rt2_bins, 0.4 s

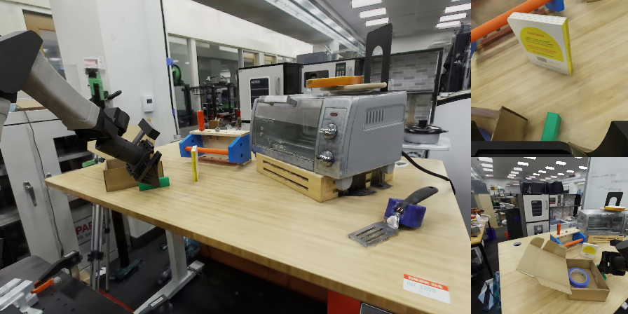R 468 165 27, 76 -18 -62, -41 -88 -24, 50. Camera -23 -444 289, 82 51 -27, 51 -86 -6

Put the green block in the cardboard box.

0 128 128 128 128 128 128 81
